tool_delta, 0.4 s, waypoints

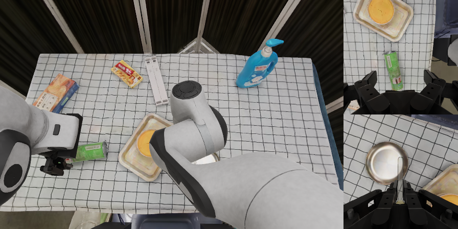R 69 732 144, 10 97 -23, -95 2 -32, 9. L -272 555 108, 1 100 -1, -2 -1 -100, 85. Camera 863, 0 94 35, 100 0 0

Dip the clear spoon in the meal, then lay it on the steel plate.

R548456586497479501491
